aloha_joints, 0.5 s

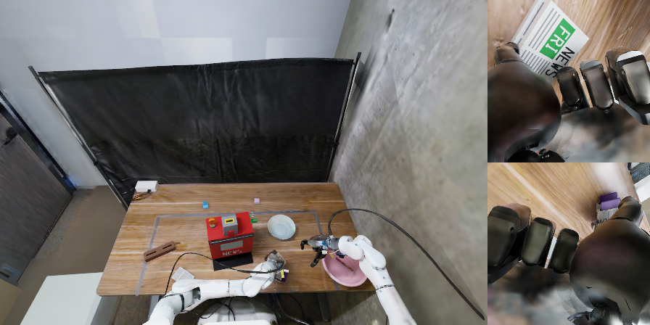R joints -98 -73 45 -108 -2 26 50, 384 -367 200, -26 30 -92, -96 -19 21, 85, tips -8 -110 247, -8 -211 247, 13 -140 144, 30 -147 140, 45 -146 122. L joints 15 8 88 -104 70 38 -60, 387 -209 50, 5 13 -99, 90 -43 -1, 66, tips -48 121 241, -49 199 242, -17 145 148, 0 151 137, 18 158 128. Camera -85 -9 1340, 71 -4 -71, -5 -100 1
[0.263, 0.146, 1.539, -1.817, 1.225, 0.661, -1.046, 0.69, -0.048, 0.121, 0.241, -0.049, 0.199, 0.242, -0.017, 0.145, 0.148, 0.000, 0.151, 0.137, 0.018, 0.158, 0.128, -1.716, -1.270, 0.785, -1.886, -0.035, 0.454, 0.869, 0.89, -0.008, -0.110, 0.247, -0.008, -0.211, 0.247, 0.013, -0.140, 0.144, 0.030, -0.147, 0.140, 0.045, -0.146, 0.122]

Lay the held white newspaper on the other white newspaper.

[0.283, 0.144, 1.546, -1.782, 1.218, 0.658, -1.007, 0.23, -0.048, 0.121, 0.241, -0.049, 0.199, 0.242, -0.017, 0.145, 0.148, 0.000, 0.151, 0.137, 0.018, 0.158, 0.128, -1.654, -1.239, 0.748, -1.894, -0.048, 0.453, 0.906, 0.92, -0.008, -0.110, 0.247, -0.008, -0.211, 0.247, 0.013, -0.140, 0.144, 0.030, -0.147, 0.140, 0.045, -0.146, 0.122]
